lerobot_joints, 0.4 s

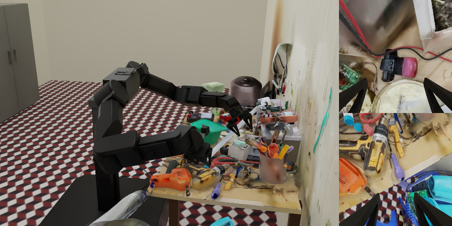R joints -40 66 22 -80 -79 60 78, 543 -417 161, 35 38 -86, 86 -49 14, 53. L joints 57 -31 -53 71 47 -21 -58, 725 166 62, 51 -32 -80, -74 -64 -22, 87. Torso joints 200. Base. Camera 616 -1666 818, -15 93 -34, 99 16 0
{"right_j1.pos": -40.1, "right_j2.pos": 65.7, "right_j3.pos": 22.3, "right_j4.pos": -80.3, "right_j5.pos": -79.5, "right_j6.pos": 60.2, "right_j7.pos": 78.0, "right_grip.pos": 53, "left_j1.pos": 57.5, "left_j2.pos": -31.0, "left_j3.pos": -52.8, "left_j4.pos": 70.7, "left_j5.pos": 46.9, "left_j6.pos": -21.5, "left_j7.pos": -57.6, "left_grip.pos": 87, "t1.pos": 200.0, "forward.pos": 0.0, "left.pos": 0.0, "turn_left.pos": 0.0}

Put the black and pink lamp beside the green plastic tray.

{"right_j1.pos": -40.1, "right_j2.pos": 65.7, "right_j3.pos": 22.3, "right_j4.pos": -80.3, "right_j5.pos": -79.5, "right_j6.pos": 60.2, "right_j7.pos": 78.0, "right_grip.pos": 54, "left_j1.pos": 57.5, "left_j2.pos": -27.9, "left_j3.pos": -54.2, "left_j4.pos": 65.7, "left_j5.pos": 44.8, "left_j6.pos": -22.3, "left_j7.pos": -54.3, "left_grip.pos": 88, "t1.pos": 200.0, "forward.pos": 0.0, "left.pos": 0.0, "turn_left.pos": 0.0}
